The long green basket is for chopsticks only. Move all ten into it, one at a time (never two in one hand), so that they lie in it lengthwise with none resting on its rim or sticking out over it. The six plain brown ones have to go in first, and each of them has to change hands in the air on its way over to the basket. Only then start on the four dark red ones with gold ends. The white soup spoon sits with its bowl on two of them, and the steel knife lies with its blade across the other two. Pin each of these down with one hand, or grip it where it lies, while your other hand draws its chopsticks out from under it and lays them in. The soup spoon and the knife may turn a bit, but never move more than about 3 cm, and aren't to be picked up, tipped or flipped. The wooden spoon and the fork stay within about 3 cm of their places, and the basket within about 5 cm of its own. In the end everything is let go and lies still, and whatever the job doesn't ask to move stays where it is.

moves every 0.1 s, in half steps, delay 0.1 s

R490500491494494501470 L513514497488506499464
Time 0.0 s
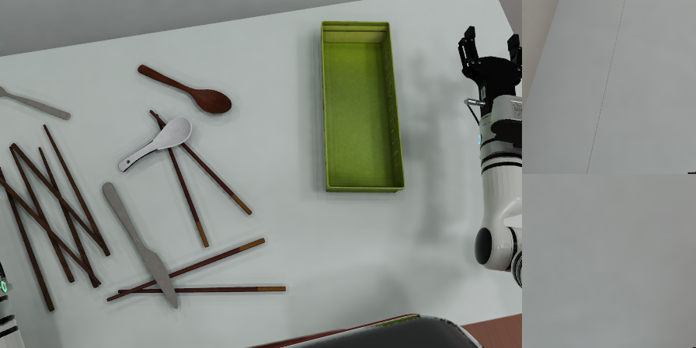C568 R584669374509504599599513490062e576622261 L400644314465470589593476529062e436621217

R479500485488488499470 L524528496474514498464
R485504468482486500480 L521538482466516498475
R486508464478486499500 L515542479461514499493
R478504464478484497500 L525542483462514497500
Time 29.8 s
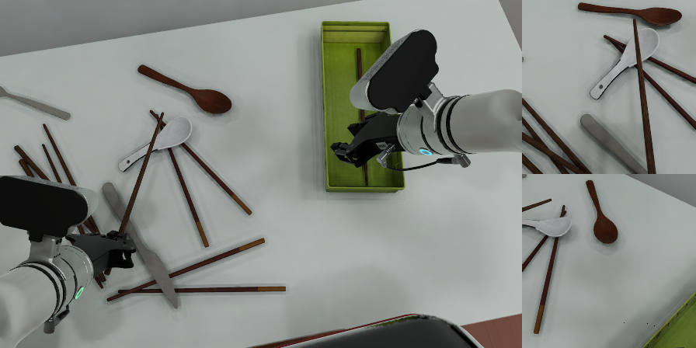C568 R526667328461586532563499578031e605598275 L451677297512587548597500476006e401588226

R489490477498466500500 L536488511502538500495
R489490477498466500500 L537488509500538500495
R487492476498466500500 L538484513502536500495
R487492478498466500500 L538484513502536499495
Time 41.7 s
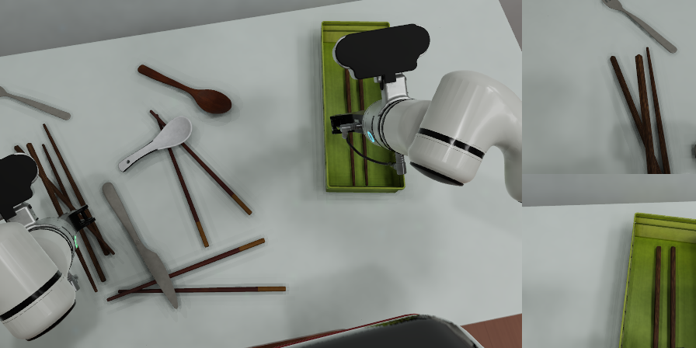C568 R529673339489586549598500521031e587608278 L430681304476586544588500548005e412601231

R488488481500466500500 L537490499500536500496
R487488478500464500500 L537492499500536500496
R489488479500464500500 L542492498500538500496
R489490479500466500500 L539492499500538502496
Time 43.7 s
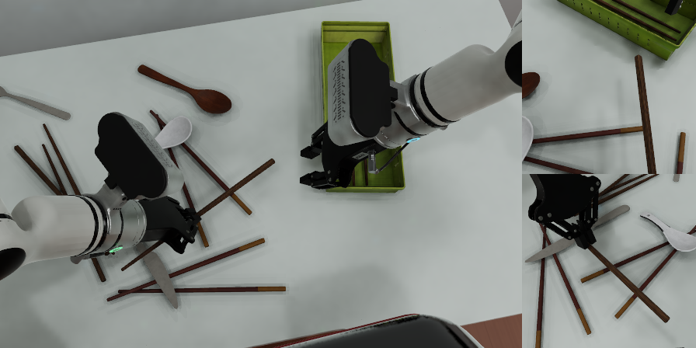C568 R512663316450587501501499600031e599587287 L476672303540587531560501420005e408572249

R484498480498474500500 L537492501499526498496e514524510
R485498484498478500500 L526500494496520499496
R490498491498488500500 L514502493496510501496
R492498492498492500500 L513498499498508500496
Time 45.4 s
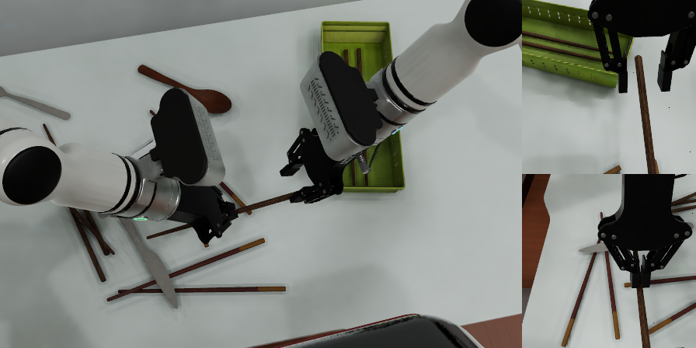C568 R507663310452587485470500595031e590587292 L488670303548587516531501405005e415575255

hold
R495512497
R489522495
R485530494
R485530494
R487526495
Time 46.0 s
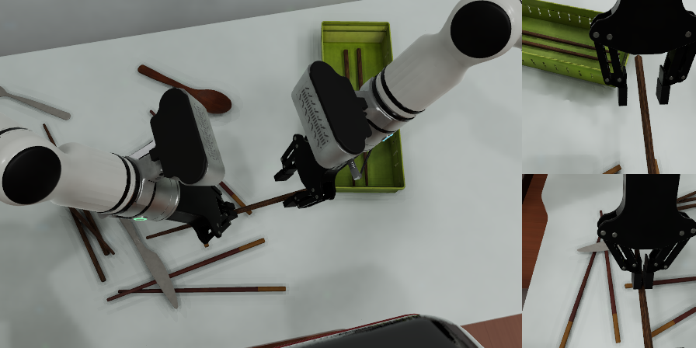C568 R505667309453587485470500595031e588589291 L488670303547587516531501405005e415575255

R489524495
R495514497500500500469
R499506498500500500469
R500502500500502500481
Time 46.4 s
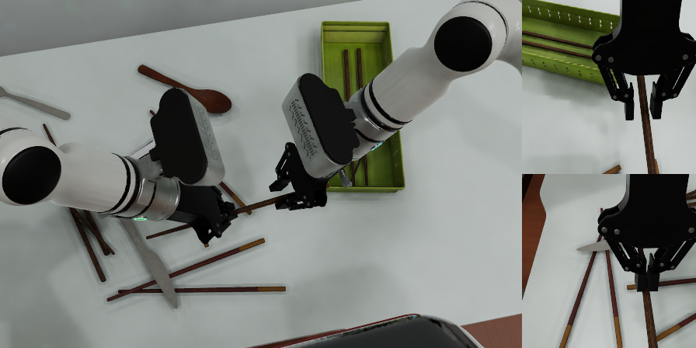C568 R503670308453587485469500595012e587592291 L488670303548587516531501405005e415575255

R500502502500502500495
R500502502500500500495
R501502502500500500495
L500500498498502500522
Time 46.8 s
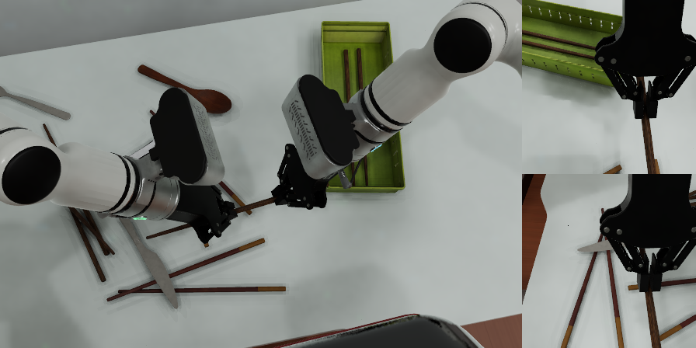C568 R503670308452587485470500595006e587592291 L488670304547587516531501405005e415575255

L500500498498502500522
L502502500500500500517
L503500505
hold
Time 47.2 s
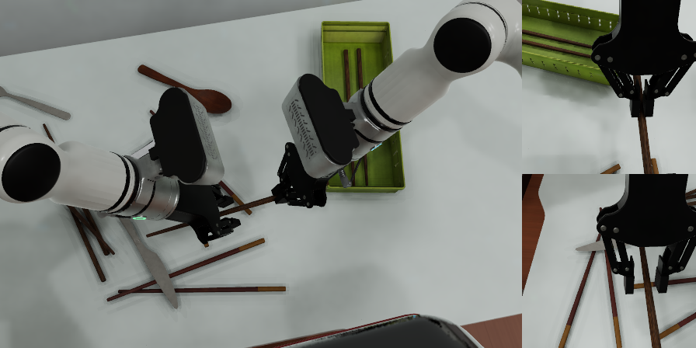C568 R503670308452587485470500595006e587592291 L488670303547587515530500405025e415575255

hold
hold
L494478501500498500500
L488458499500496500500
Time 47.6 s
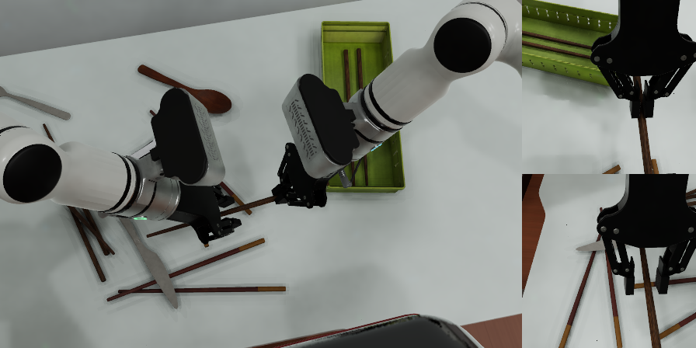C568 R503671308452587485470500595006e587592291 L488670303548587515530501405025e415575255

R508502508500516500495 L472460505500482500496
R518504519500532500495 L458474510500470500500
R525506525502536500495 L452496513502466500500
R525506525502536500495 L453510515504462501500
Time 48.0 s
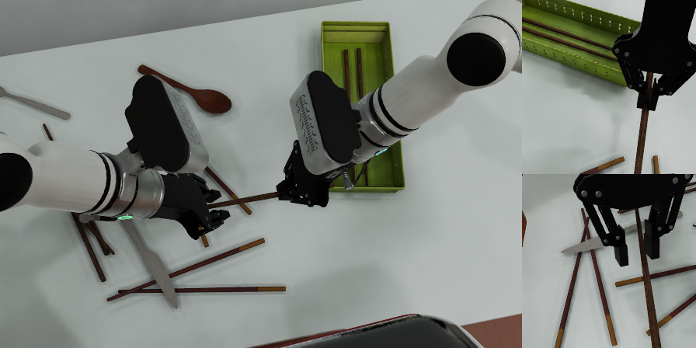C568 R504671310451587490481501598006e590592289 L484663303546586520541499409023e411569253

R525506525500536500495 L456516512501462502500
R525506525500536500495 L462510513504466501500
R523506524502536500495 L461510515504466501500
R523504522502534500495 L460516511501466502500e484536473
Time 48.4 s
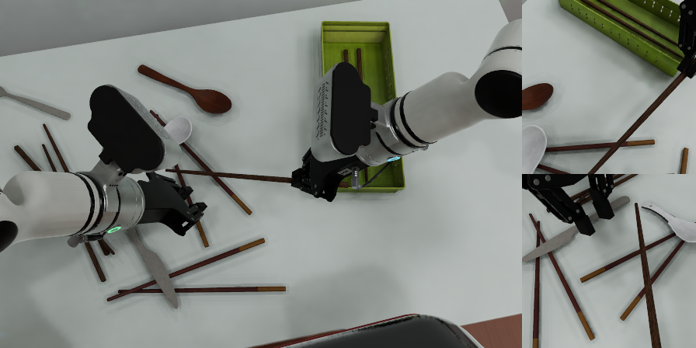C568 R509672315450587503508501600006e597593285 L476666306538586532566499425022e408566250

R523504522502534500495e520502484 L458518510501464502500e484546471
R523504524502536500495 L460522503500462500500
R521504524502534499495 L462520503500464502500
R521504524502534499495 L465518508500464500500
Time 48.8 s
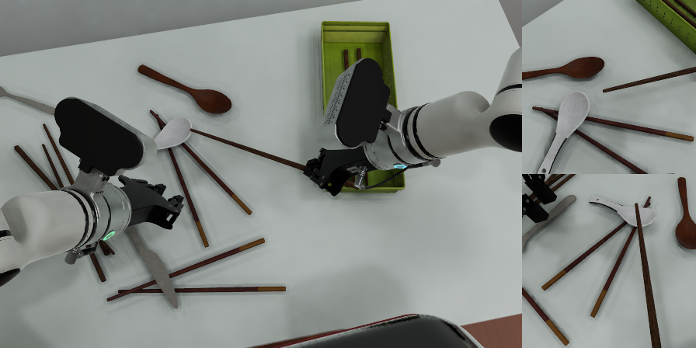C568 R515673320454587518538501593006e601595281 L466669309526586543586500449022e406575245

R518504521502534500495 L464520504500464500500
R518504519501536502495 L464520505500464500500
R518504519500536502495 L466518506500464500500
R518504519500534500495 L465518508500462500500
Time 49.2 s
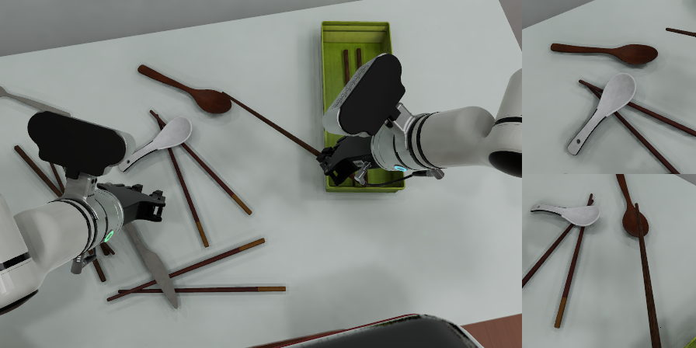C568 R520674325460587530561500579006e601599278 L458672311513586549596500474022e406583242

R516504518500534500495 L461520507498462500500
R514504518500536500495 L463518507498462500500
R516504520502536500495 L463518507500462502500
R514504520501534502495 L465518508500462500500
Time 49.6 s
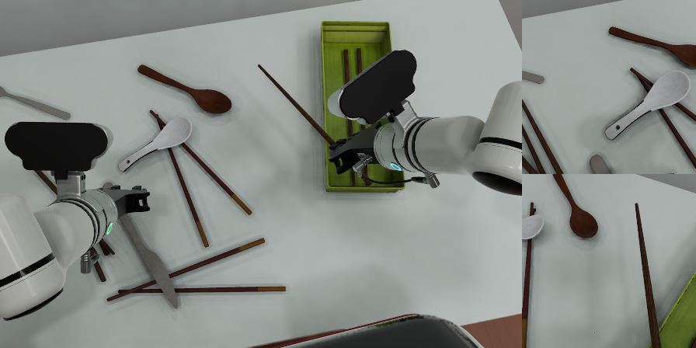C568 R525675330471587540580499560006e598605275 L450676313499587550600500502022e409589242

R516504518500536502495 L465518508500462500500
R518504519500536500495 L463516509500462500500
R516504520500536500495 L465518508500462500500
R514502520501536502495 L464518512500462500500
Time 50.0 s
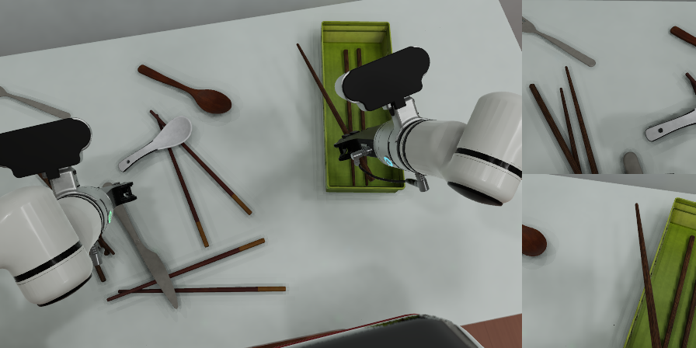C568 R530677334482587546593499537006e593609274 L442679315485587548595500530022e414595243

R510502517501530502495 L465520510500470500500
R505502512500522500495 L469520511500480500500
R503500511500516500495 L471518507500486500500
R500498508501512502495 L477514509502490500500
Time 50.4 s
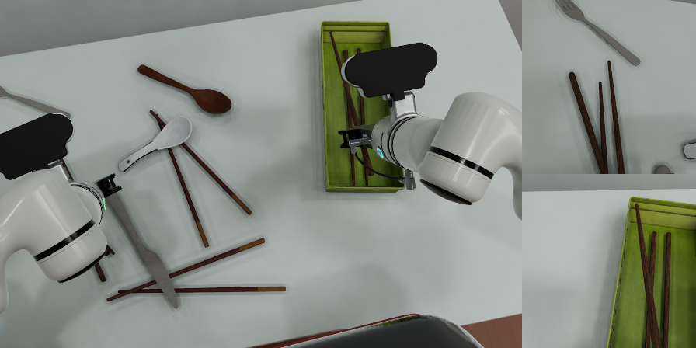C568 R533677337491587549598499519006e588612273 L435683316477587544589500547022e418598244

R501500506501510502495 L484510506502492500500
R502500507500512500495 L488510505
R504500507500514500495 L491508504
R502498509500512502495 L489508503
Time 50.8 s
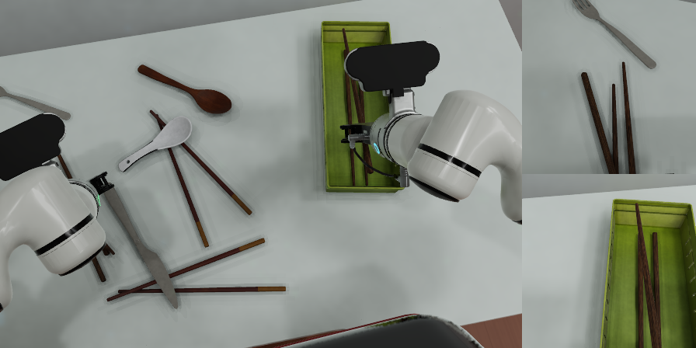C568 R535678338495587550599499511006e586613273 L432685317474586543586500551022e419599244

R502500509500512502495 L487508503
R504500509500514500495 L484510504
R501500506502510500495 L485508502
R497498503 L492504500
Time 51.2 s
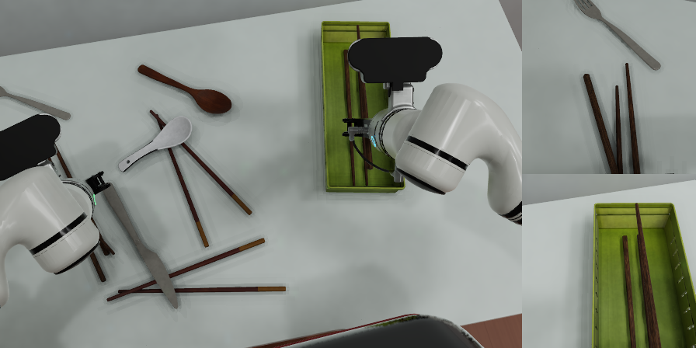C568 R536678340500587550600499500006e583613274 L430687318474586543586500551022e419599244

R496498501 L496500499
R496498499 L496500499
R496498501 L496500499
R496500501
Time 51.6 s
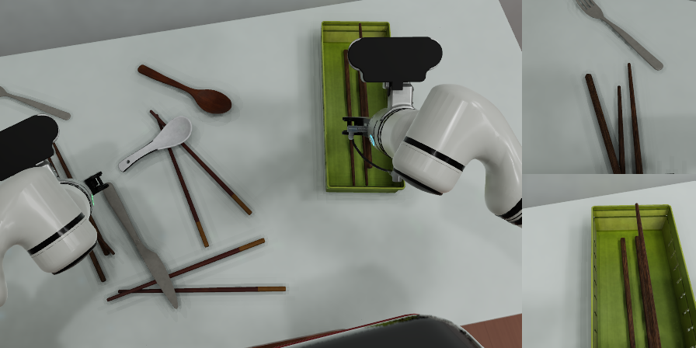C568 R536678340501586550600499499006e582613274 L429688318474586543586500552022e419599244

hold
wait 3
R498514500 L496510507
R498530501 L494520517
R500544498 L493524519
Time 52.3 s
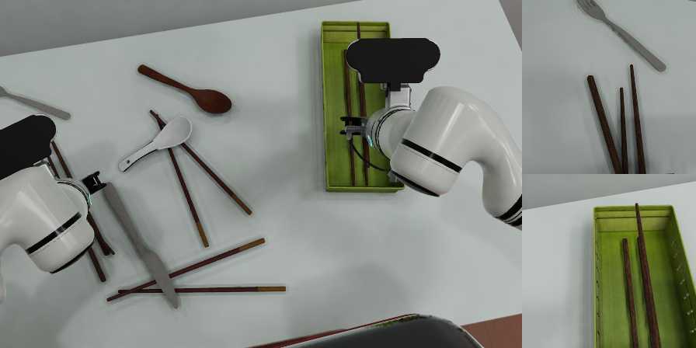C568 R536679341500586551600500499006e582614274 L428689319474586543586500552022e419599244

R500548498 L500524518
R501546496 L499522512
R501540496 L500518508
R500530498 L501512506
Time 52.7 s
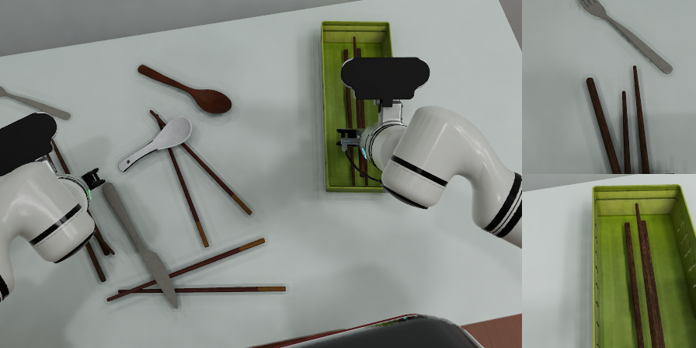C568 R536688341500586551600500499006e581616271 L426693322474586543586500552022e422600245

R500522498 L501508504
R499510498500500500514e504494509 L503508503500498500490
R500504498498500500510e505490512 L504508501500498500490
R503498505500500500507 L506508499499500498481
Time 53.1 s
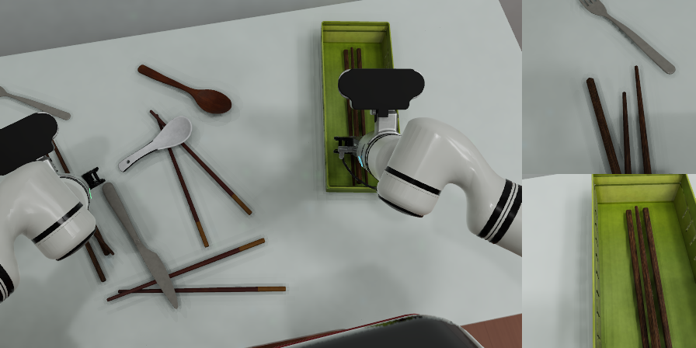C568 R535692340500587550600500499011e580616271 L425695323473586543585501552016e423601246

R505498505 L508508500499500498486
R504480501 L508504500500500498494
R504462501 L506504499500500498495
R502442500 L515500499500492498495
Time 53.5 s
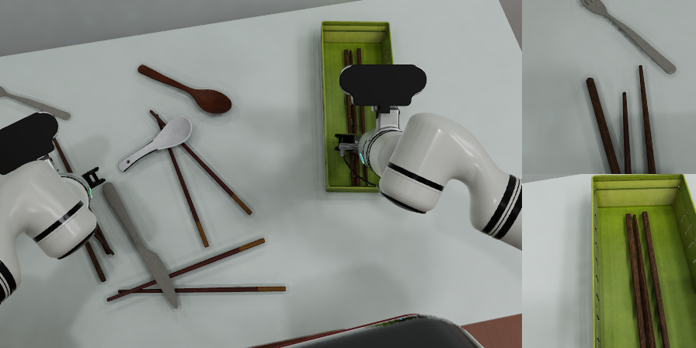C568 R535689340500587550600500499015e581615272 L425695323473586543585501552006e424601246

R500430500500496498500 L524496502500486498495
R500448502 L524496504498490500495
R497462497500486500517 L513468505
R491462487498476500517 L502440500
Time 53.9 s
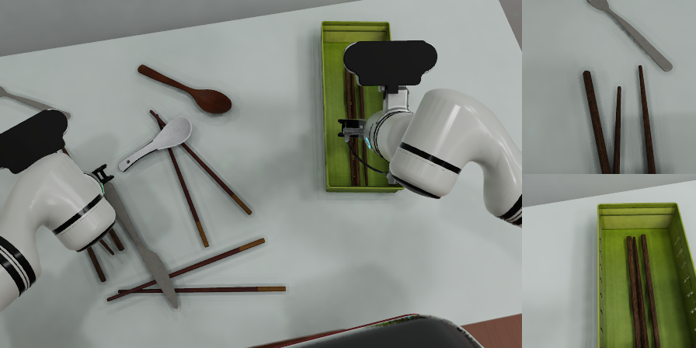C568 R534678340499586550600500502018e583612275 L429694323471587541582500558006e426601248

R489468485500470500511 L508426502502508500495
R488482483500468500500 L511428497502516500495
R488490481500468500500 L525454492500528500495
R488490483500466500500 L528478488500534502495
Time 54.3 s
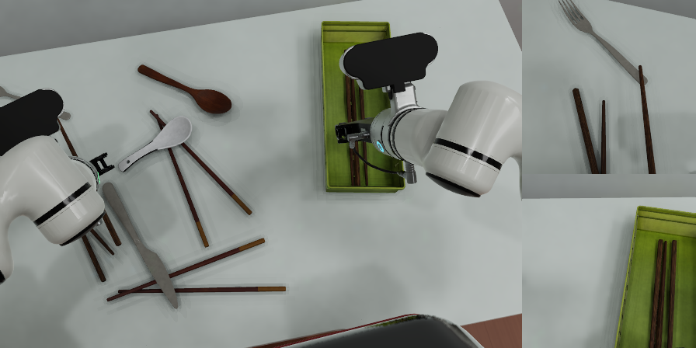C568 R531673336488587548597500524031e590609276 L433681323476587544587500549006e420596248

R488490483500466500500 L535490484500536500495
R488488483500466500500 L538490487502536500495
R486488480500466498500 L536492488500536500495
R486488480500468498500 L538492489500536500495
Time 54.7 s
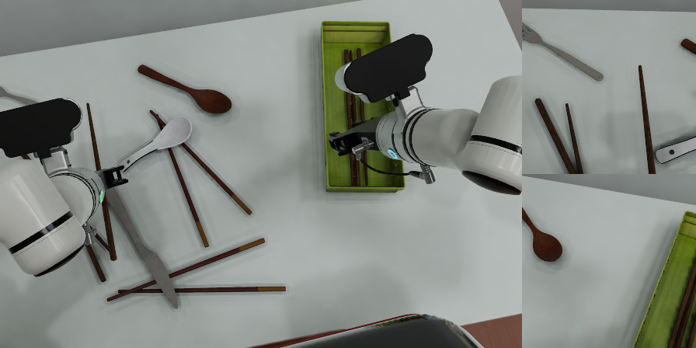C568 R527671332476587544588500548031e596605276 L441679320488587548597500524006e414593244

R486488482500466500500 L538488489502536499495
R485488484500466500500 L538490487500536500495
R488488483500468500500 L536490486500536500495
R486488482500466500500 L540490489500536500495
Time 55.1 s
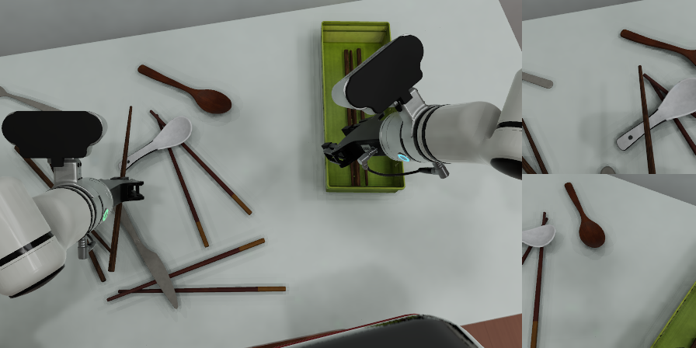C568 R523669328466587536573500568031e601600278 L449677317501587550600500497006e410589242

R486488482500466500500 L540490489500536498495
R485486484500468500500 L539488491502536499495
R483486484500468500500 L539488491502536500495
R483488484500466500500 L542488490500538500495
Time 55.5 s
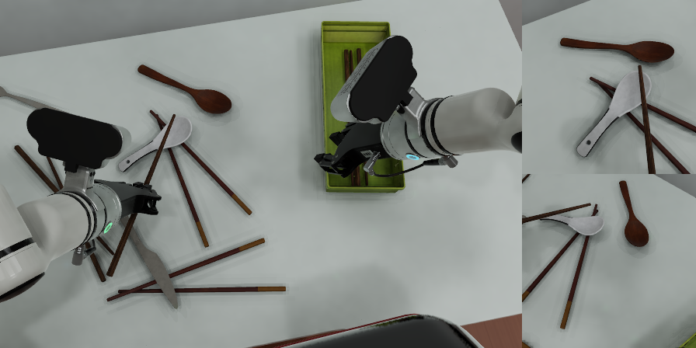C568 R519666324458587527553500585031e604594280 L458676314515587548595500470006e407584243

R486490482500466500500 L541486492500538498495
R485488484500468500500 L536486495502534499495
R483490484500468500500 L537488493502534500495
R481492483500468500500 L541488492500536500495
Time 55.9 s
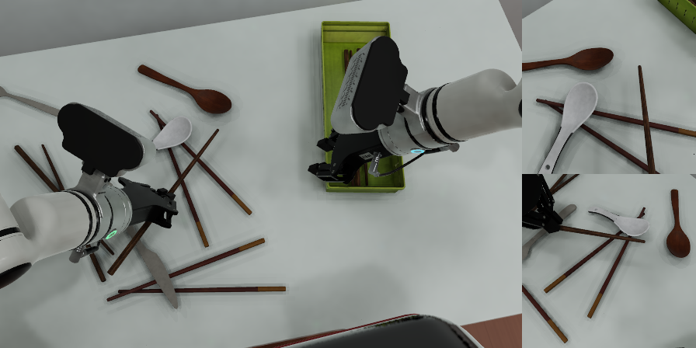C568 R516664320453587516530499595031e604590283 L467675310528587542583500445006e407578246

R482494481498468500500 L541486494500536498495
R482496479498466500500 L542484498502534499495e512486517
R481498479498466501500 L542486496500534500495e513498514
R479498478498466501500 L544490488498536500495
